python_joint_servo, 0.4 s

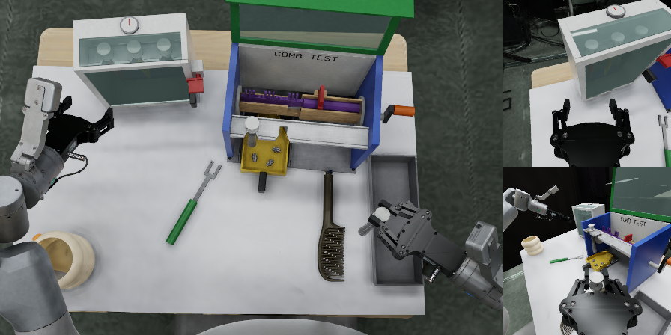R joints -44 22 22 -125 27 6 59, 282 -169 213, 58 80 -14, 79 -60 -12, 23. L joints 4 17 -22 -115 11 55 -49, 468 331 172, 78 -21 -58, -27 -96 -1, 69. Camera 176 40 1036, 22 0 -98, 1 -100 0
right.servo_j([-0.773, 0.383, 0.387, -2.183, 0.473, 0.107, 1.021])
right.gripper.move(0.023)
left.servo_j([0.077, 0.299, -0.377, -2.015, 0.197, 0.961, -0.863])
left.gripper.move(0.069)

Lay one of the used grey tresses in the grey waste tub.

right.servo_j([-0.884, 0.375, 0.522, -2.157, 0.531, 0.068, 1.103])
right.gripper.move(0.013)
